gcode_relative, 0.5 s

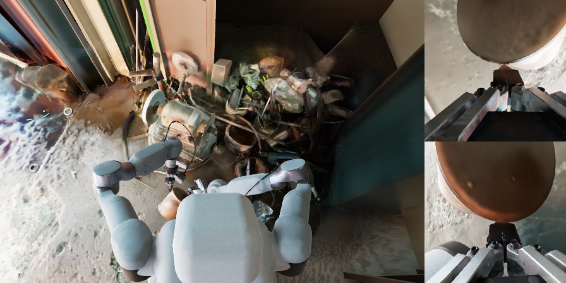R 212 126 134, -15 54 -83, 48 -69 -54, 0. L 310 216 138, -53 13 -84, -74 41 53, 0. Camera 10 18 1503, 39 -3 -92, -3 -100 2

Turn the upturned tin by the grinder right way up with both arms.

T1 G91 G1 X16.3 Y-13.5 Z-39.6 A1.3 B0.7 C0.0 S0.0
T2 G91 G1 X17.7 Y-14.9 Z-39.1 A1.0 B0.9 C-0.3 S0.0
